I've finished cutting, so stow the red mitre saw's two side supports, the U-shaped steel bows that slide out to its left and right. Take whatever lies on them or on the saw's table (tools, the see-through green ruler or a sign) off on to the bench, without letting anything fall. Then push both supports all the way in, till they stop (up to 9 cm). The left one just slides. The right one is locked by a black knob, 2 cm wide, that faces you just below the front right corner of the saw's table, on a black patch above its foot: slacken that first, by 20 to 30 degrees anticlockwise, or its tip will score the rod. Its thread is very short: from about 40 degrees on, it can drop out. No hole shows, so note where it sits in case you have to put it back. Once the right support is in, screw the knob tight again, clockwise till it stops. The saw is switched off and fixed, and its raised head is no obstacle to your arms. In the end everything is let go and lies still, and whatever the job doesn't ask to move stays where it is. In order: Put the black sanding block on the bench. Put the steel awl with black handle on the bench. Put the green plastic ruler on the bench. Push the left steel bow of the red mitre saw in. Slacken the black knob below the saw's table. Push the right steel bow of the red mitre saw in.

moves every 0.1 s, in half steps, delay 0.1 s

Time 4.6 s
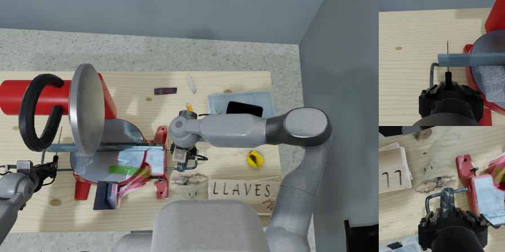C570 R500807328501600500401501516030e582691315 L376807325501585553600499499016e362699211

R501500501500500500470 L500500497500500500485
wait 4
R501484501 L501496487
R501470501 L500492476
R500450500500510500490 L499492456
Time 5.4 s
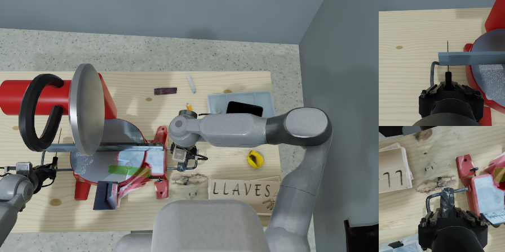C570 R500804328501600500401501516030e583689314 L375807323501585553600499499016e363699207

R503436500500518500490 L501492442
R529446507501526501490e534456480 L502496432
R557464508501532501490e553460470 L503494433
R601488512501540499490 L503494433
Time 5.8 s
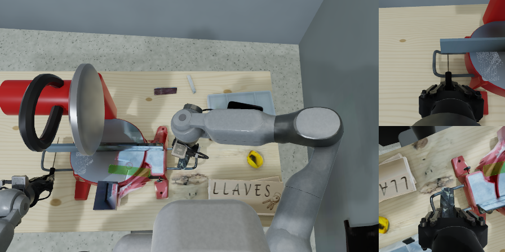C570 R506794328501600500406501534030e590684310 L375806309501585553600499499016e368697195

R623502512501546501490 L503494433
R618522508499544501490 L503496433e538494432
R602536505499540501490 L502496432e544498432
R564562500500524500490 L501484448
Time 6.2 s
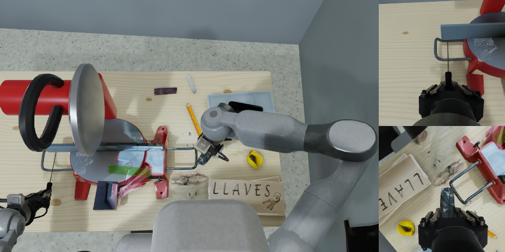C570 R528798331500600501421500561030e604684302 L375805295501585553600499499016e375694182

R537584495499508499490e507530501 L499472465
R515590492 L485458487
R507588493 L475448502
R499574492 L449464522e497508503
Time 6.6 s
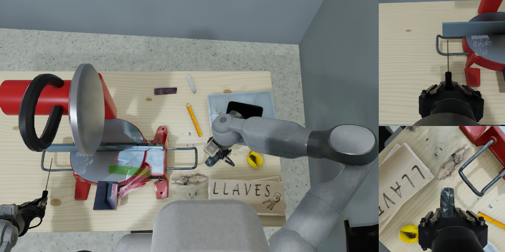C570 R532814332501600501423500564030e606690302 L373797291502585553600499498016e379693176

R499562492 L427486531e479516524
R498540496 L404498546
R500526494 L394502550
R498514496500498500525 L410524538
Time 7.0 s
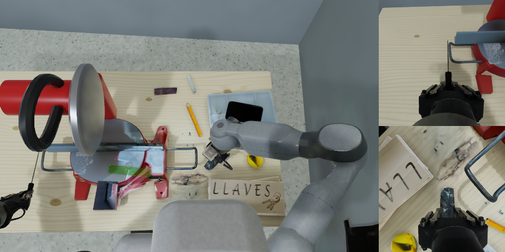C570 R532823331501600500423501564030e604695304 L357796299503585553600498498016e375695182

R498506496500498500525 L431542527
R498502496499500501521 L467568511
R497502497499500501506 L485582505
L497584497e482524535
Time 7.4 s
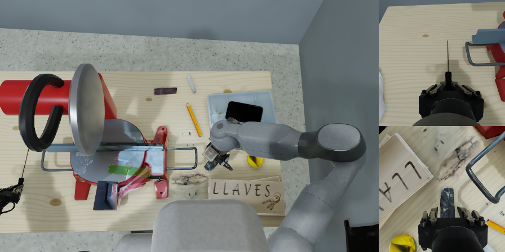C570 R532823331501600500423500563054e604696304 L349808303502584554600499499016e369697192

L497576497e485526532
L497558500
L497544500
L496528502
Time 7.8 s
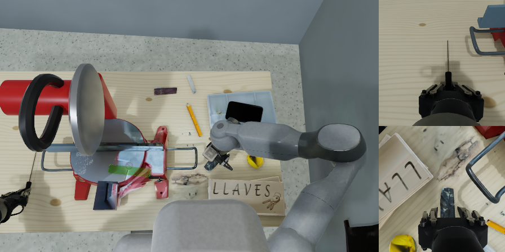C570 R532823331501600500423500563054e604696304 L349821302502584554600499499016e366700198

L497520500
L499508504500500500522
L499502501499500501522
L500500503499500501518
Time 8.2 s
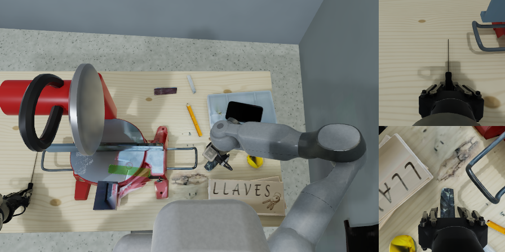C570 R532824331500600500423500563054e604696304 L348824302501585553600499499031e365701200

L502500504500502500506
hold
hold
hold
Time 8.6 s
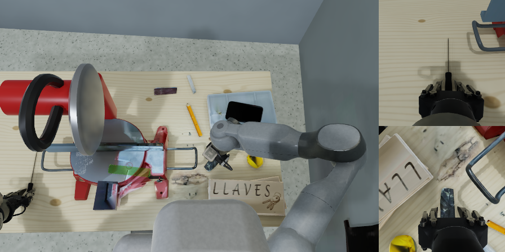C570 R532824331500600500423500563054e604695304 L348824302501585553600499498035e366701199

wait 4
R500488500 L501486496
R500476500 L499472492
R500448500499504504500 L500444482499508501500
R500424503499510507500 L501424477497516503500
R496420504500520516489 L512426487498520506505
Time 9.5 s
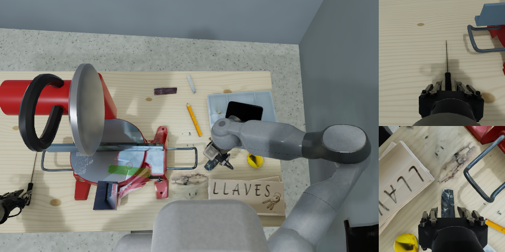C570 R532815330498600498425500566054e608693300 L348814299504586552600501492035e368699194

R490426499499528523489 L528438493498524506505
R478458486497530524484 L565450505493540507506e508496485
R463484475497530524490 L589458512489554512505e499500501
R464504465495522517490 L616460528491558510506
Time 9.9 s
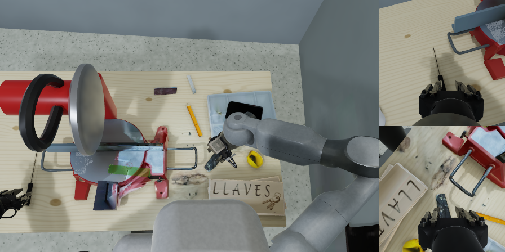C570 R526805328480598499441489580036e616692293 L359803299512589544593506463040e369697191

R470512468497516513494 L628468530491558510505
R479510479498510509495 L633472527491558510506
R489506482498506506500 L631474527491556510505e478518555
R495502493 L632474529491556510507e476526569
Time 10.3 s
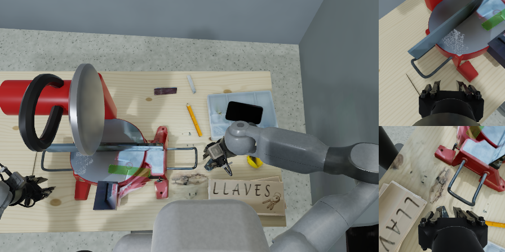C570 R521807323473596499449486585030e619696290 L385798305519594530569509428045e365697202

L634470533492558509505
L632470532492558509506
L629472529492556512505
L623476524491554510506
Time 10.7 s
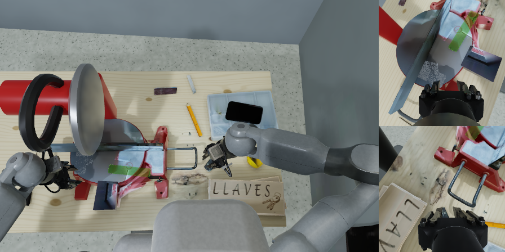C570 R521807323473596499449486585030e619696290 L412793311520597514533507406050e361700223

Re496488504 L620476524491552510505
Re495488506 L601478525494544510505
L589478520495540506500
L566484516496530504500
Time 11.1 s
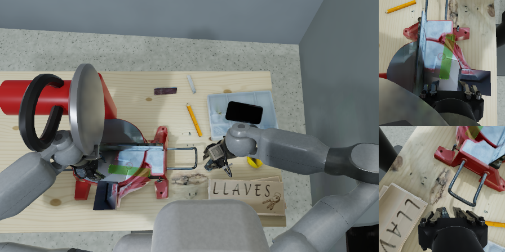C570 R521807323473596499450487585030e619695290 L434789314517599501498501400054e362701249

L552488517498522506500e523476579
L533492511497514503500e518472556
L517494507499510501500
L507498504
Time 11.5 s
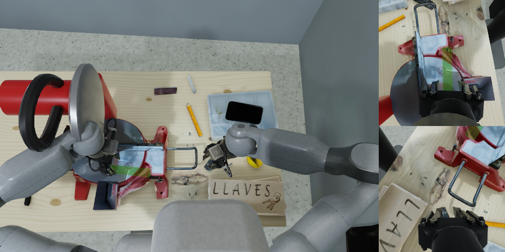C570 R521807323473596499449487585030e619695290 L442787317514599498486500401054e365698261

L503498500
hold
hold
L504514498500498500500
L508528497500496500500
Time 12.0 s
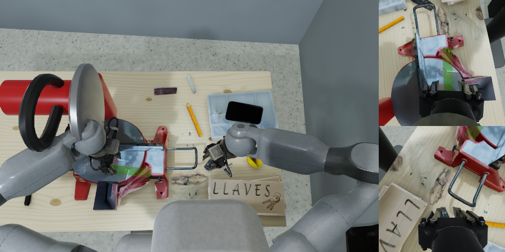C570 R521807323473596499449487585030e619695290 L443787318514599498486500401054e366699263

L512548492497494500500
L515560492
L511552494
L507538493
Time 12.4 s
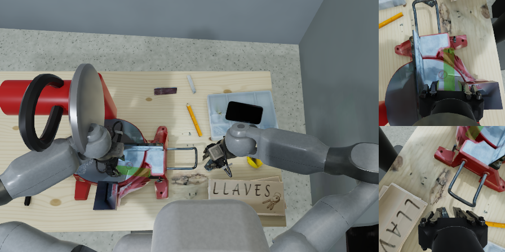C570 R521807323473596499449487585030e619695290 L445797317514599498488499401054e367700266

L503524497e505492512
L501518496e505488510
L500510500
L503510500
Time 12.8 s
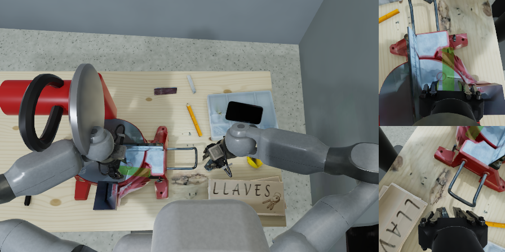C570 R521807323473596499449487585030e619695290 L446801316514599498488499401054e368700268

L503506500
L503504497
L501504496
L501504496
L501504496
L501504496
L501504496
L501504496
L501504496
L501504496
L501504496
L501504496
L501504496
L501504496500498500460
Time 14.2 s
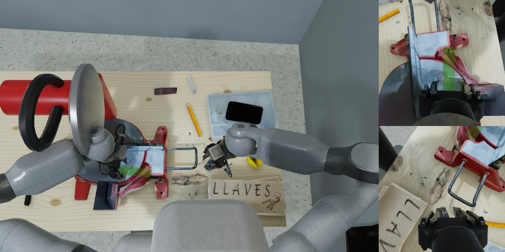C570 R521807323473596499449487585030e619695290 L446801317514599498488499401055e368700268

L501504496500498500460
L499502499500500500460
L497502500500500500469
L497502500500500500469
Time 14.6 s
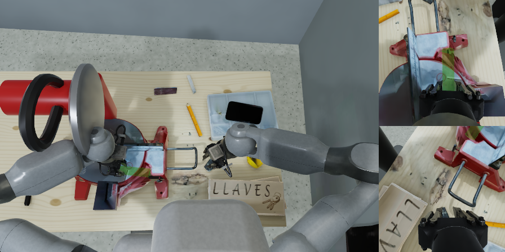C570 R521807323473596499449487585030e619695290 L446801316514599498488499401032e368700268

L497502500500500500469
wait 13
L497488500
L497476500
L496460502
L494452500
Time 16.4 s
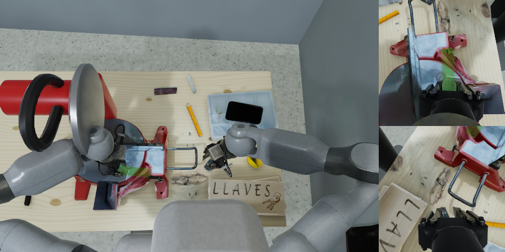C570 R521807323473596499449487585030e619695290 L446797316514599497488498401032e367699265

L469462486
L444476472
L416492453
L402498442e471504370
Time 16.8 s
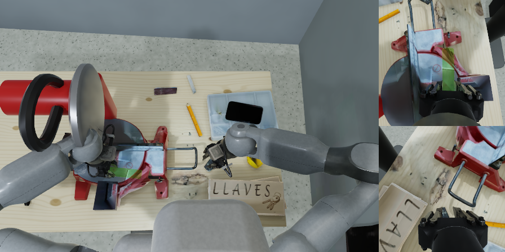C570 R521807323473596499449487585030e619695290 L435792310514599498488499401032e363698251

L396502437
L396502440
L394502438
L393502440
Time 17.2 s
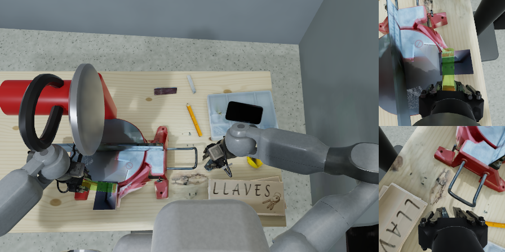C570 R521807323473596499449487585030e619695290 L412793297514599497487499401032e361702223

L393502443
L392504444
L411522453
L427540462e514478457
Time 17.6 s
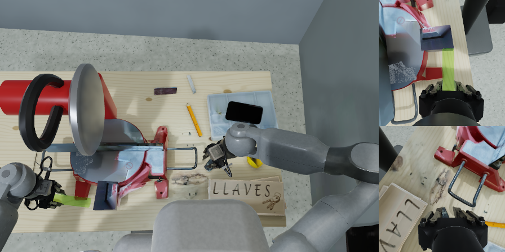C570 R521807323473596499449487585030e619695290 L391795286514599498488500401032e365706203

L457564476e500466494
L475580483
L492584488
L497582492
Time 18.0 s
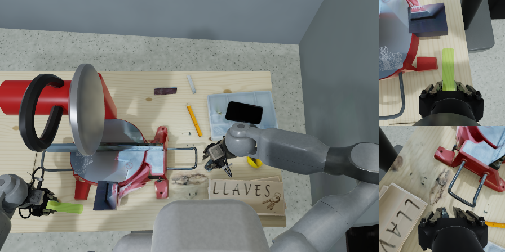C570 R521807323473596499449487585030e619695290 L385810283515599499488500401032e365702202

L497566495
L495552493
L497534497
L498522496
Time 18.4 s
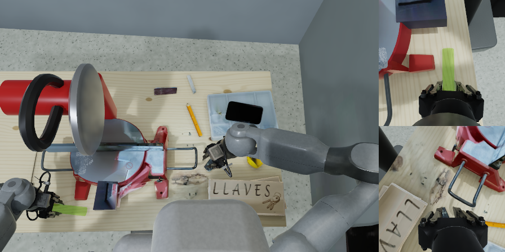C570 R521807323473596499449487585030e619695290 L385821282515599498488499401032e363701208

L499510499499498501527
L497502497499498501527
L499500501500500500523
L500500500500500500507
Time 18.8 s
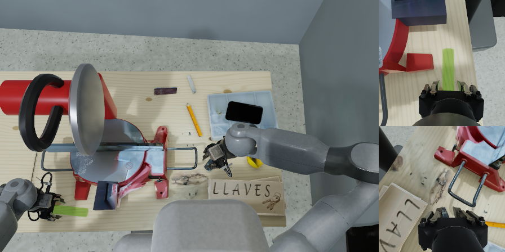C570 R521807323473596499449487585030e619695290 L385823282514599497489499401056e362701210

hold
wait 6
L499486501
L499474501
L496446504506498500500
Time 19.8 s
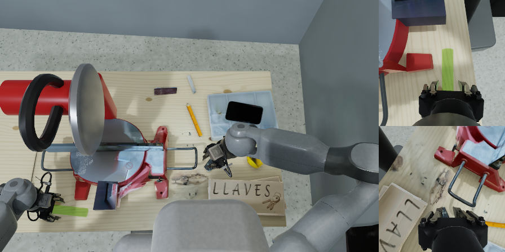C570 R521807323473596499449487585030e619695290 L385820282514599497489498401056e363701207

L496424504507498498500
L490428515508498499500
L489440525510498501500
L466454550514494499493
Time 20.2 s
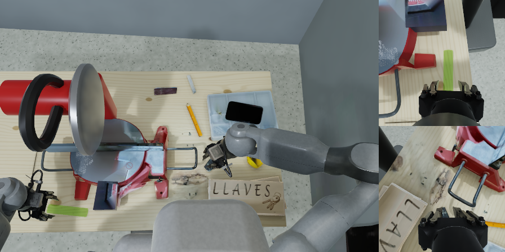C570 R521807323473596499449487585030e619695290 L383807283514599501491503400056e365703200

L446464576517492499493
L423478592518490500489
L421488601517490499492
L418492598516490500490
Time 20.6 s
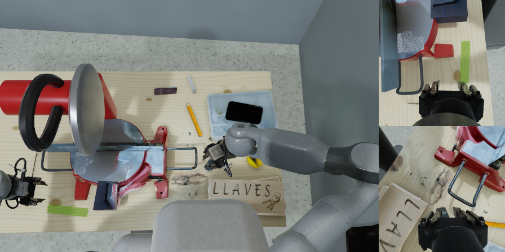C570 R521807323473596499449487585030e619695290 L370802301515598514497515401047e364704204

L418494598516492500493
L427496588514492499491
L433498582516490500493
L458504562513492501492
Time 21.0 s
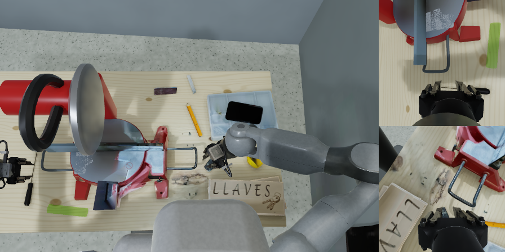C570 R521807323473596499449487585030e619695290 L356801320514595527502527404038e361703215

L481510545508494499494
L510516525507496498494
L526520507506496500500
L528518495
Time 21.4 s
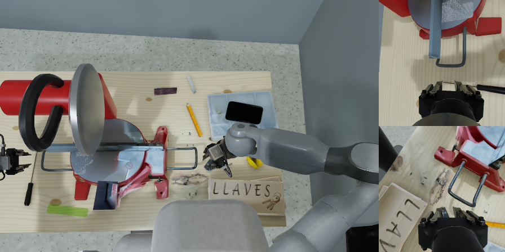C570 R521807323473596499449487585030e619695290 L357803327513593533506533406033e360702220

L521512494
L508504497
L501502496
L497502497
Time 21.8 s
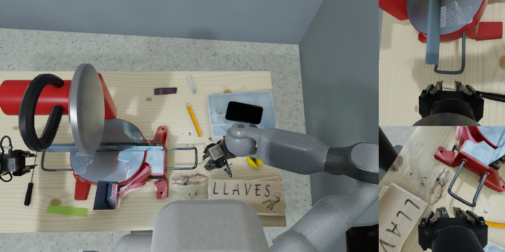C570 R521807323473596499449487585030e619695290 L360804327513593533505533406032e360702219

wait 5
L505502497
L517504496
L532504497
L541502496
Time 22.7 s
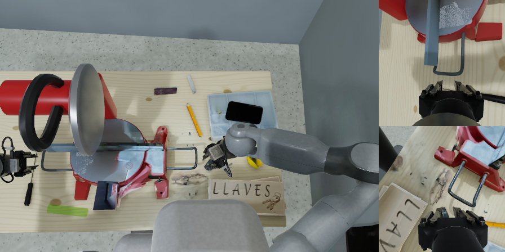C570 R521807323473596499449487585030e619695290 L362805326513593533506533406032e361702219

L549500498
L558500498
L578500500501504496500
L585500501501506496500
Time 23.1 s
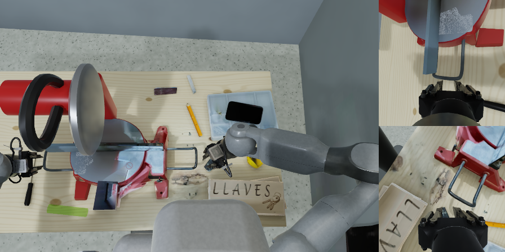C570 R521807323473596499449487585030e619695290 L368805326510593534508534406032e361702218

L586502499500506494500
L586502499500506494500
L584502499500508494500
L582500498498508496500
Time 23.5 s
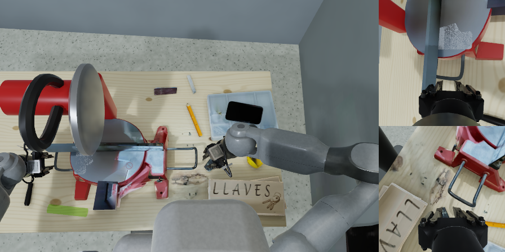C570 R521807323473596499449487585030e619695290 L378805326510593535508534406032e361702219

L569500497498506496500
L561500498498506493500
L551500497498506493500
L548500497498506496500
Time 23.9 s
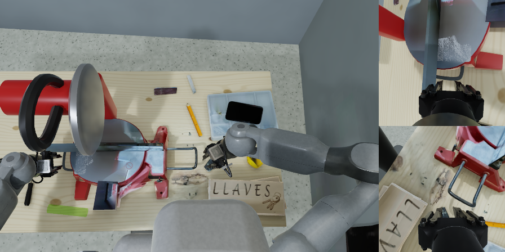C570 R521807323473596499449487585030e619695290 L384805326510593535508534406032e360702220

L540500498498506496500
L537500498500506494500
L531500498500506494500
L531500498498506496500
